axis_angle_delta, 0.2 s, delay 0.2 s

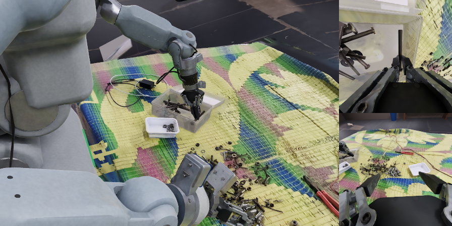R 295 -318 234, 77 24 -59, 29 -96 -2, 101. L 484 206 40, 10 -27 -96, 55 -79 28, 8. Camera -22 -692 809, 32 74 -59, 92 -40 0

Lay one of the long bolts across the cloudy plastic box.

left position: -0.1 -0.1 -1.7; gripper: 0.0
